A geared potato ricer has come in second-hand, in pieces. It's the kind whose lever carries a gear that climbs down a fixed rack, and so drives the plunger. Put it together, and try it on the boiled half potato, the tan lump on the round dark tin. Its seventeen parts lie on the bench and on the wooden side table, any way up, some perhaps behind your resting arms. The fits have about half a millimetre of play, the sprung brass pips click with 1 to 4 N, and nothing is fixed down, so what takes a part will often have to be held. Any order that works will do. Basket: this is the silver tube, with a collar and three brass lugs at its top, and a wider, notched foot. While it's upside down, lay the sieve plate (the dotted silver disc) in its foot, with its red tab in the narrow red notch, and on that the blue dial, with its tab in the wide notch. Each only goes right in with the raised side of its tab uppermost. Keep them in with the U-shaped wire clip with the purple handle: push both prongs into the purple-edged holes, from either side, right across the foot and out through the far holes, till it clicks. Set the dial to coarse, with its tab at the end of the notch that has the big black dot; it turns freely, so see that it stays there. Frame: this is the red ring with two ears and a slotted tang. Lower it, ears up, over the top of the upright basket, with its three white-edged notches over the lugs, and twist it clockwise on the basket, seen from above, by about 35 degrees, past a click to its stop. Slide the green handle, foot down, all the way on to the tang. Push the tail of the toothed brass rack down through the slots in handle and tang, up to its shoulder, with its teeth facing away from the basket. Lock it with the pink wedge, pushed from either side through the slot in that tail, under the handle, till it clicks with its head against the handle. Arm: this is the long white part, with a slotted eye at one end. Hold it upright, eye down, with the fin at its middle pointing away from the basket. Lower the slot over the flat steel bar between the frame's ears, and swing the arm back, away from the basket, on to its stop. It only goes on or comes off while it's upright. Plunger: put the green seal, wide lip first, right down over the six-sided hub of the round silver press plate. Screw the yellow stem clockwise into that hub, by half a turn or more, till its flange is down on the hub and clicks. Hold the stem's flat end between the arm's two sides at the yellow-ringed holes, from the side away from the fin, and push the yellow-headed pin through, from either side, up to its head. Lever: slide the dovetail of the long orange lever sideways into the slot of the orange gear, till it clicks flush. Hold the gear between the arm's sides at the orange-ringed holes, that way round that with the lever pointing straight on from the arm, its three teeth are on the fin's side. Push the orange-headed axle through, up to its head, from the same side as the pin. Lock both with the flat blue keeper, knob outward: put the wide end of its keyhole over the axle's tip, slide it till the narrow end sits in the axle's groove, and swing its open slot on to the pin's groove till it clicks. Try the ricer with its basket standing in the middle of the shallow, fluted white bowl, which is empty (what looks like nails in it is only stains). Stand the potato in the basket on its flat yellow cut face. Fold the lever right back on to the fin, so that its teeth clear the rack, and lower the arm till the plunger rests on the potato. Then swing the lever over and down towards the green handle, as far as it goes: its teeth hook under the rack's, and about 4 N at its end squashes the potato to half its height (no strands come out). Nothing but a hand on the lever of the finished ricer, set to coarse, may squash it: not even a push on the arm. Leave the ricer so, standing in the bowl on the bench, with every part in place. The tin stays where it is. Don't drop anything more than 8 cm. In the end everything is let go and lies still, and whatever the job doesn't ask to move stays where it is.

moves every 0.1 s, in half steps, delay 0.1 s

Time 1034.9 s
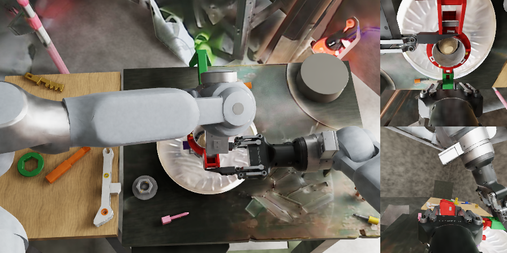C564 R506718335400499493494490599039e615675270 L507727375495585553400498494028e430634311

L501502488e502484504
L501502488498500498490e502480504
L501502488
L501502494
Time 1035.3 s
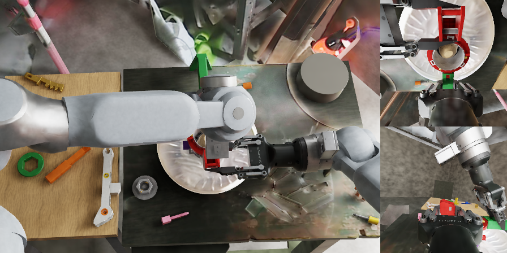C564 R506718335400499493494490599039e615675270 L507727373495585552400498494028e430632311

hold
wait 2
R500500500500500500514 L500500498500500500514
R500500500500500500511 L500500498500500500511
R500500500500500500509 L502500498500500500510
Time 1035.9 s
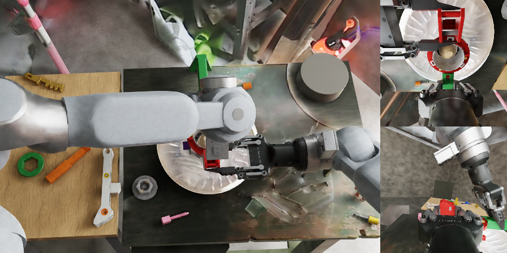C564 R506717336400498494494489599047e615675270 L507728372495585552400498494036e429632311

R500506496
R499506494
R500504496
R500504496
R514506496 L501482490
R526506497 L502464480
